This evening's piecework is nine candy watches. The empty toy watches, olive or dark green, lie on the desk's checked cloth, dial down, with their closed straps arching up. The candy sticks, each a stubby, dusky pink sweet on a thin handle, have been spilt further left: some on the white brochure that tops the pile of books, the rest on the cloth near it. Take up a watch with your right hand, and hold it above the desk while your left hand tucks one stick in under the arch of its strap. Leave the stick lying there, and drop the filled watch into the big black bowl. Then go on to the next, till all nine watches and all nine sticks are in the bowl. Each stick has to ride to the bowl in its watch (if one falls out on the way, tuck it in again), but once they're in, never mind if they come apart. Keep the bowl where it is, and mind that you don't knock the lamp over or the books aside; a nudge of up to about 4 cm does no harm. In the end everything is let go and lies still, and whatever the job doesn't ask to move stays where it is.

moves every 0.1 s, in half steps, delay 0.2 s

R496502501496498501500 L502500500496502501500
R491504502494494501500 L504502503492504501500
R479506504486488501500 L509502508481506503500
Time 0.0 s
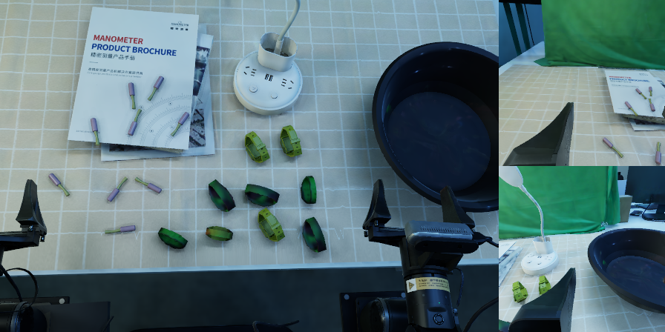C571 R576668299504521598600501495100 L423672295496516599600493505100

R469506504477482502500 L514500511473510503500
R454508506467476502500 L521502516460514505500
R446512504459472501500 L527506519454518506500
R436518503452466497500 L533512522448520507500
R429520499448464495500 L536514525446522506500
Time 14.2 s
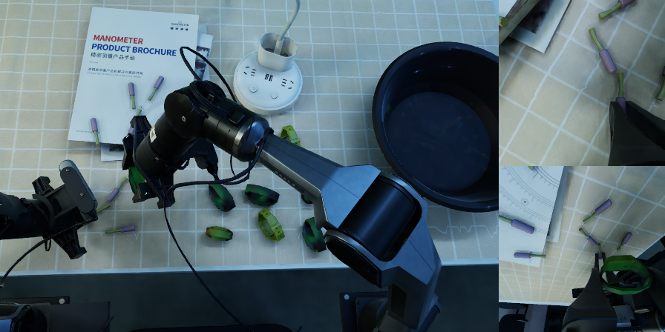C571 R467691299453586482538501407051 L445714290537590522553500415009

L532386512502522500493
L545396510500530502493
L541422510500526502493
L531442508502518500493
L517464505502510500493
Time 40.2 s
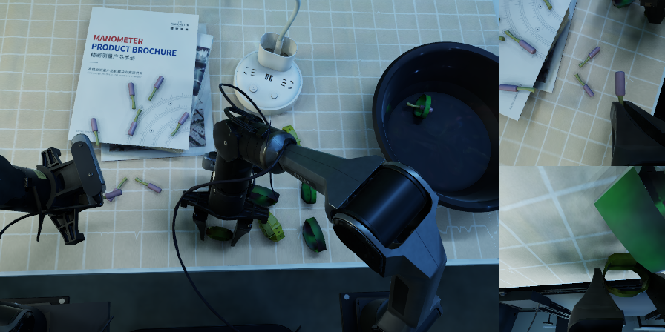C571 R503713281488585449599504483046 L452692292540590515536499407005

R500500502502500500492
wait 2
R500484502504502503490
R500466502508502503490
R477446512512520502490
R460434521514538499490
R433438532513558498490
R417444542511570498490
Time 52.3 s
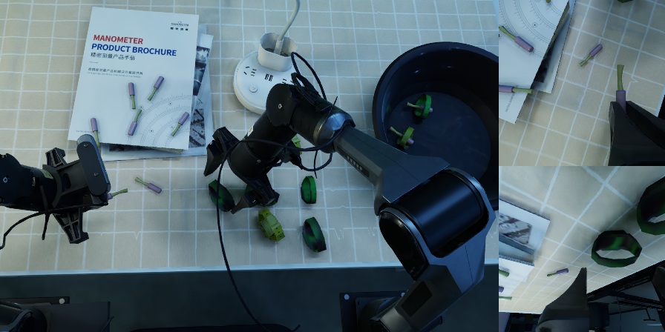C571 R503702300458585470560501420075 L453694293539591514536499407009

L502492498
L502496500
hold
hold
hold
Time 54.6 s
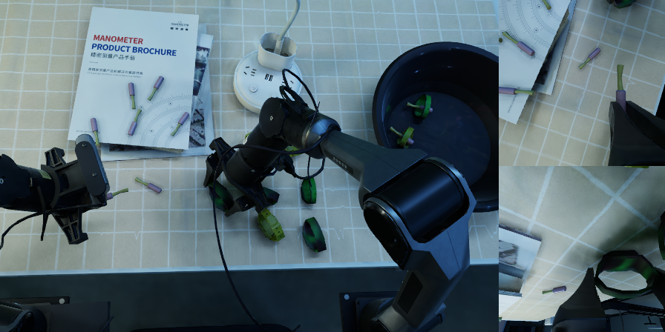C571 R502712299458586470560501420061 L453693293540591514536499407009

R500500500500500500492
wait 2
R500480500
R498462500
R459436501500506498490
R420416502503512496490
R382412501503520496490
R364416499502528498490
R370430498498530500490
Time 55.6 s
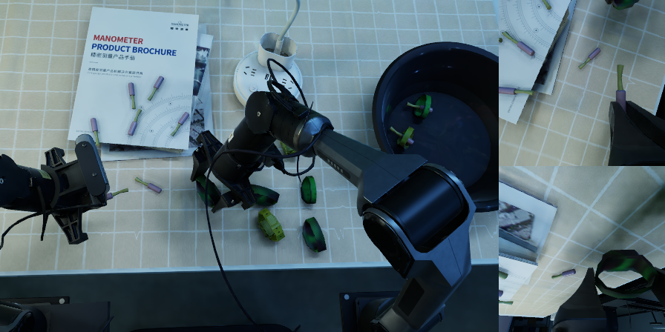C571 R491702299457586473556502417061 L453693293540591514536499407009

R387446497496530499490
R421464498496524499490
R449474501496518497490
R475486502498510498490
R491492502
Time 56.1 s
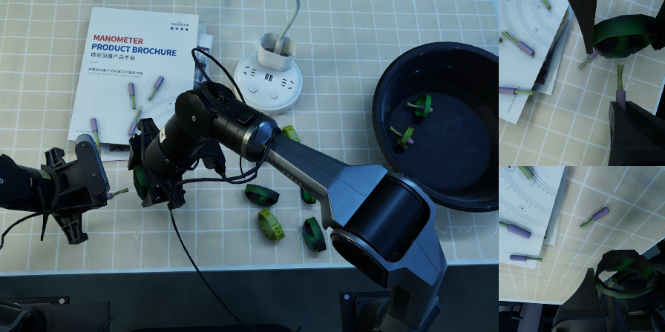C571 R468691299452586481539501408060 L453693293540591514536499407009

R500494502
R502494502
R502494502
R502496502
hold
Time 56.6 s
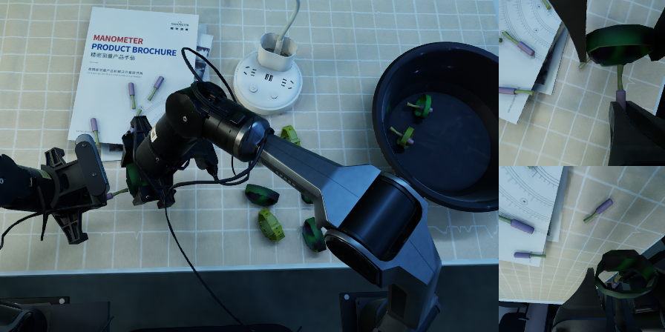C571 R467691299452586482537501407060 L453693293540591514536499407009

hold
hold
hold
L501488506
L503474515498498500493
L523478520
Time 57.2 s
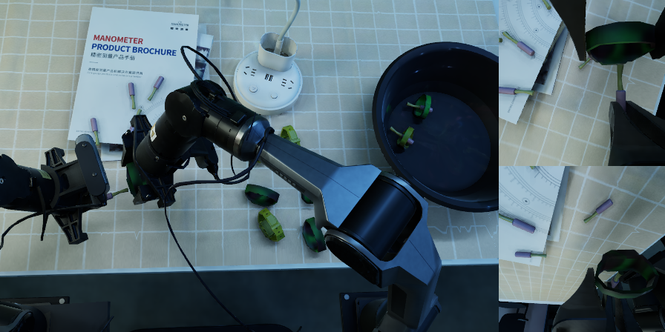C571 R467690299453586482538501407060 L453693293540590515536499407009

L541488522
L551504520
L553510520
L543512520
L532512516
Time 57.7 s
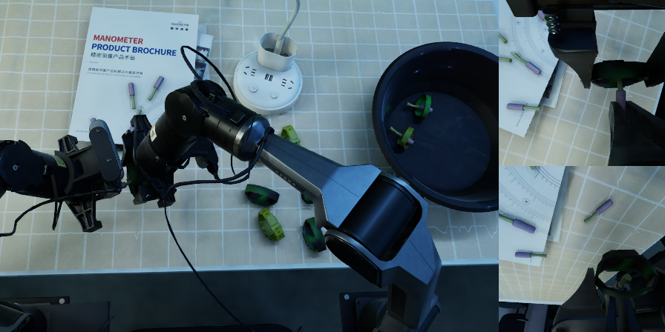C571 R467690300453586482538501407060 L461689297541590513536497407009

L516510511
L507508507
L501508504
L499508504
L499508504502500502514
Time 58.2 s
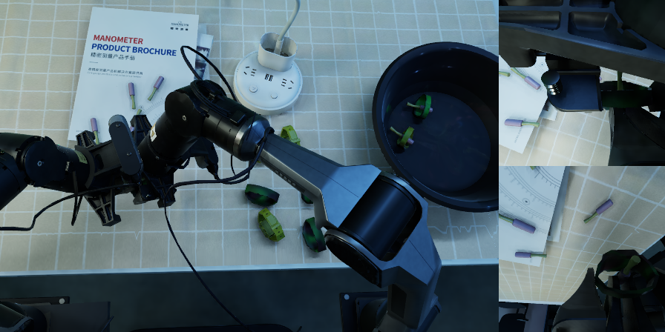C571 R467690300453586482538501407060 L465690298541590513537497407009

L498506502502500502514
L498504502500500502510
hold
hold
hold
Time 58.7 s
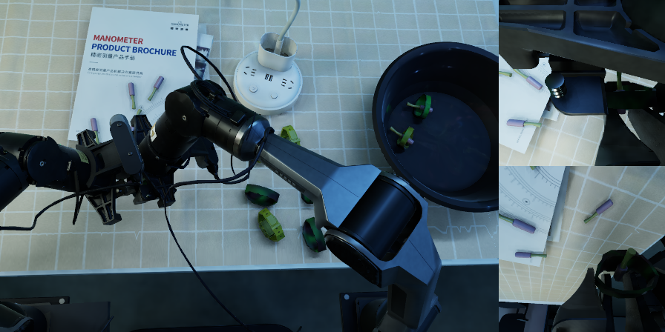C571 R467690300453586482538501407060 L465690299540591514537498407021

L483498493
L468496486
L442496483497494504500
L424496482495486507500
R514498503 L451508511492464511500
R530496505498502498490 L484520544491446517500
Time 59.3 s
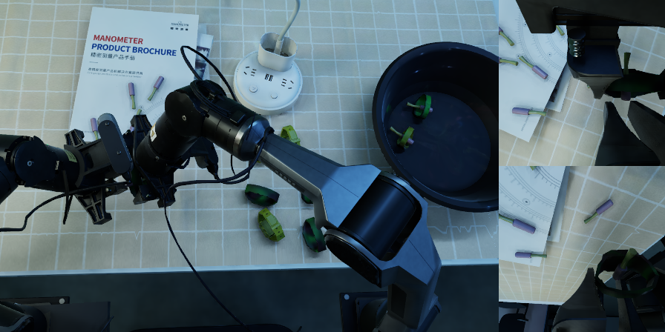C571 R467691300453586482538501407060 L458690299538591516542499409021

R565492512496508497490 L510526569496430513500
R596486520497512495490 L521524587504422511500
R621482526496516497490 L523522588510420502500
R633480529496520497490 L523520586513422494500
R641480530496522499490 L521516575514432490500
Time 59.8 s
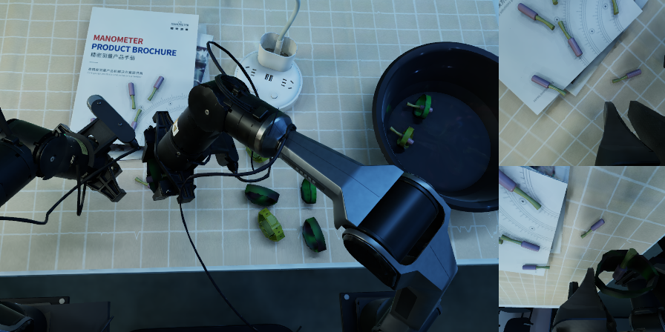C571 R480689303454587483532498405060 L458695310519595525577502436021

R641482528496524499490 L518512566512442488500
R642482526498528502490 L513506549510460490500
R640482524500530502490 L510502534508472491500
R640482526502534502490 L509498520505486495500
R638484525502536502490 L506496511505494497500
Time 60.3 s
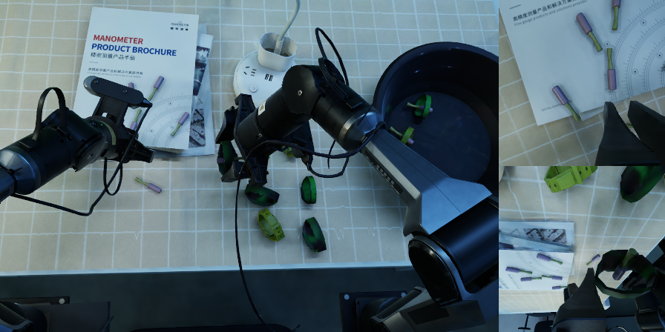C571 R509686310452587491513497401060 L461699321511592537595501470021

R638484525504538503490 L505494507
R638484523506540503490 L503494505
R638486523506542503490 L503496505
R638488523506544503490 L501496504
R638492523504548503490 L502496502
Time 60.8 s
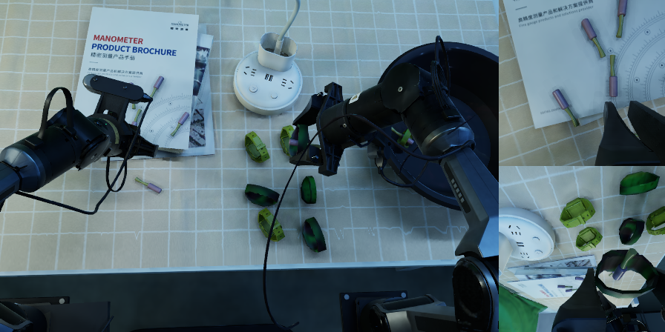C571 R536682317451587506487499401060 L462699322510592539596501472021

R638494523502550502490 L502496502
R636496523500550502490
R636498525500548502490
R635504529500544502490
R635510529500540502490
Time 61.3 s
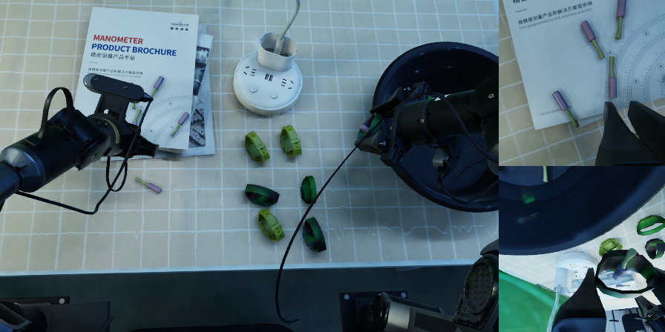C571 R568681324457586526449501414060 L462699322511591539596501472021

R625530527500526502490
R617546526500512502490
R604564521500498502490
R596574520500490500490
R580570517502486500490
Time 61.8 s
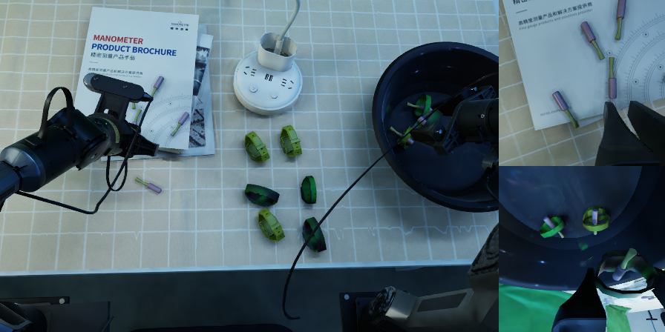C571 R594688330461586532435499424060 L462699322511591539596501472021

R572564515504486499490
R553546512506490499490
R537530509506494499490
R521514508
R513506506
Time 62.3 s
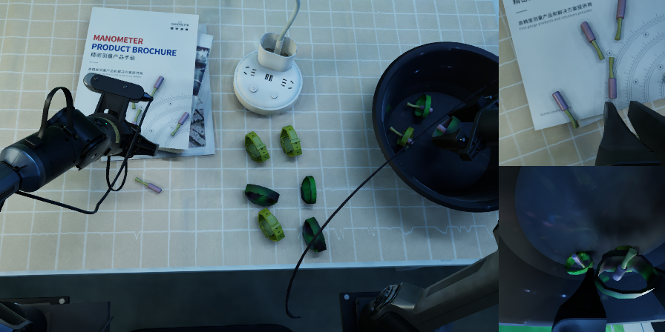C571 R606700332458586529442499419060 L462699322511591539596501472021

R509502504
R509502504
R509502504
R509502504
R508500503
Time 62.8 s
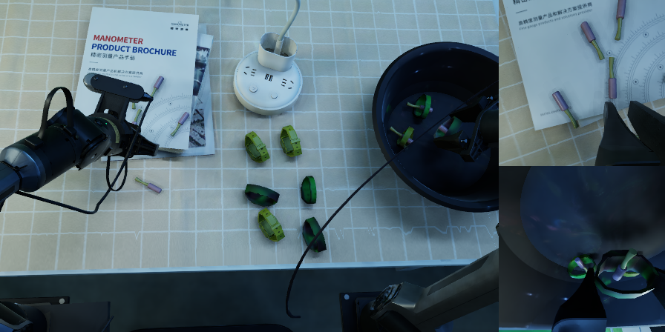C571 R607701332458586530442500418060 L462699322511591539596501472021

R504500501
hold
hold
hold
hold
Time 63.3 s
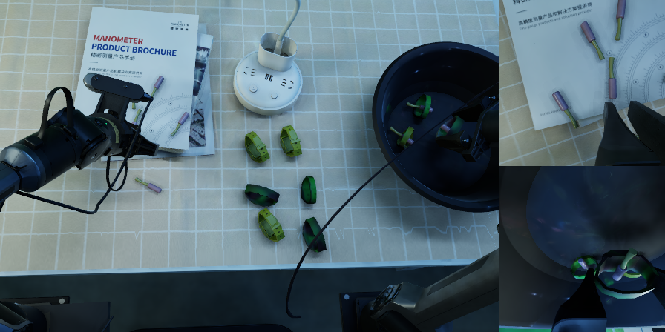C571 R608701333459586531442501419060 L462699322511591539596501472021

R498500500498500500520 L503512515
R498500500498500500520 L508524532500502500500
R498500500500500500513 L508536532
L504546521
R496482497 L500536510
R495464495 L497524504
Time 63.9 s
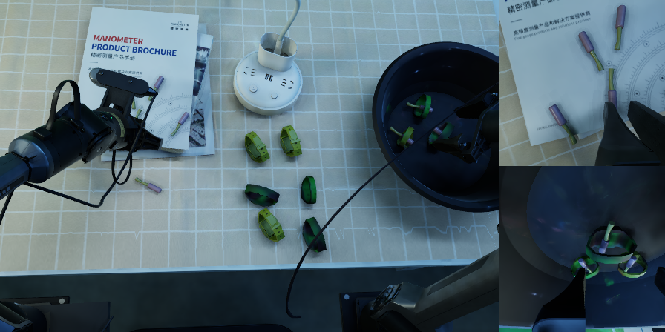C571 R608701333459586531442501419078 L464701326512591540596500471021

R460444472503492496500 L494516499
R429428446505484493500 L492514499
R394428422510474488500 L492514497496498501480
R377434408515468486500 L492514497496498501480
R371446403520462481500 L494512497496498501493
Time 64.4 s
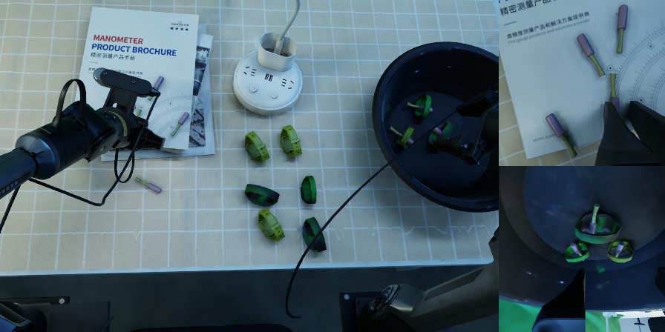C571 R601690327461586533445507417078 L464704328512591541595501470009

R371454403524460478500 L495510495496498501493
R371482403520456481500 L497490493496502501493
R371508403515452484500 L498470491
R377544404501444494500 L497458459493528507493
R383564405490438498500 L498446433490550508493
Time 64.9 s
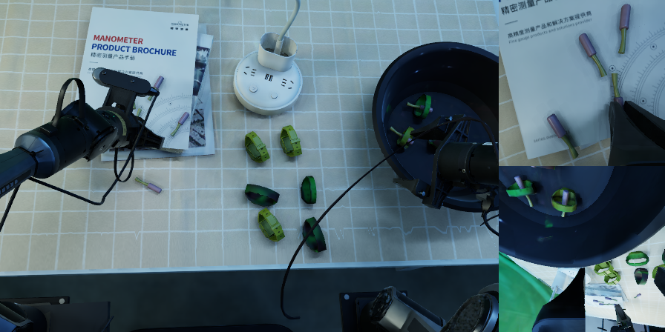C571 R573682307461586534472524407078 L464704327512591540595500470009

R394576411479434502500 L503450409493572507493
R401576417473430505500 L503466393491582504493
R421566431471438505500 L501476386494586501493
R438558442471444503500 L501478386497588495493
R457542458480460500500 L503478397500580490493
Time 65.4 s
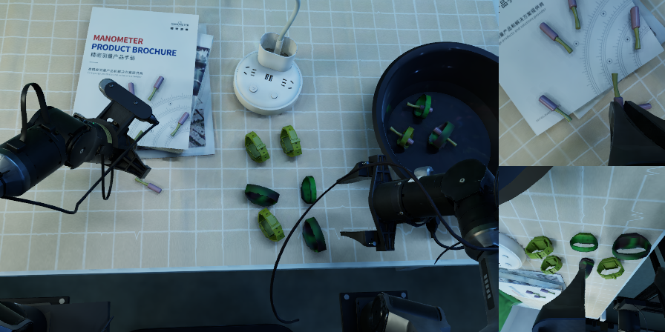C571 R550695289450586502516511402078 L463696311523594526573501431009

R471530470486470499500 L505480407503570486493
R485518481492484499500 L505484430504552489493
R494510489494492499500 L505486448504536489493
R499506492 L504488468503520492493
R501504494 L504490480501510494493
